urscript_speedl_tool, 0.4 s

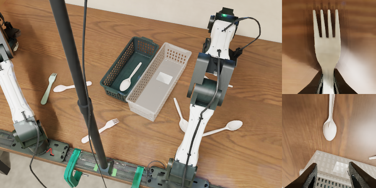R 253 845 684, -5 98 17, -24 16 -96, 43. L -584 961 825, -3 100 3, 97 4 -25, 13. Camera 977, 0 84 54, 100 0 0

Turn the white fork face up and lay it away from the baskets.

speedl(in_tool([0.062, -0.024, 0.048, -0.17, 0.10, 0.08]), a=5) # right
rq_move(138) # right
speedl(in_tool([0.000, 0.000, 0.000, 0.00, 0.00, 0.00]), a=5) # left
rq_move(255) # left
